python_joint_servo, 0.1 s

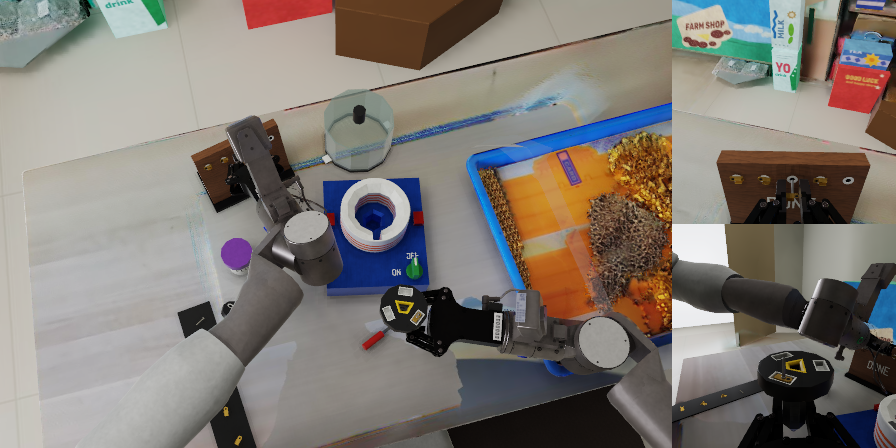R joints -31 43 -2 -112 34 -18 46, 310 -111 163, 45 90 0, 90 -45 -1, 20. L joints -54 2 77 -62 -79 4 68, 639 26 101, 87 16 -47, 19 -98 1, 12. Camera 160 26 985, 34 -11 -93, -31 -95 0
right.servo_j([-0.546, 0.742, -0.035, -1.949, 0.592, -0.309, 0.795])
right.gripper.move(0.020)
left.servo_j([-0.947, 0.030, 1.338, -1.074, -1.384, 0.069, 1.178])
left.gripper.move(0.012)

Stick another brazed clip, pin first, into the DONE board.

right.gripper.move(0.000)
left.servo_j([-0.947, 0.026, 1.338, -1.066, -1.384, 0.068, 1.174])
left.gripper.move(0.000)
